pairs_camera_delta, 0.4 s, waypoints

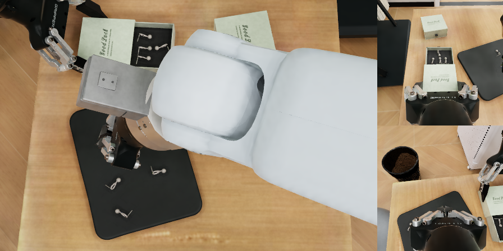R -116 22 666, -45 17 87, 15 -95 27, 5. L -125 -118 737, 61 26 75, -7 96 -27, 78. Camera 1160, -4 -28 -96

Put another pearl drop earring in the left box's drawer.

R: position x=+43 y=-85 z=+9 rotation rx=-0.1 ry=-0.7 rz=-2.1 grip=-5 | L: position x=+0 y=+0 z=+0 grip=-7
